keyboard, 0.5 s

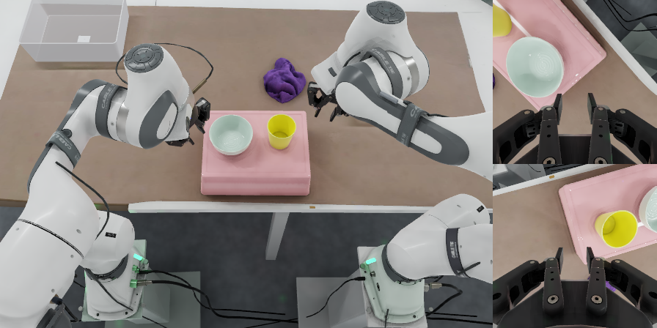R 205 868 576, -13 99 1, -96 -13 26, 37. L -120 888 525, 15 98 13, -69 20 -70, 36. Camera 1121, 1 89 45, 100 -1 0

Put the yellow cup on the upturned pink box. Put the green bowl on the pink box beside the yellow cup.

R> d14 r4 w1 x1 L> a14 r4
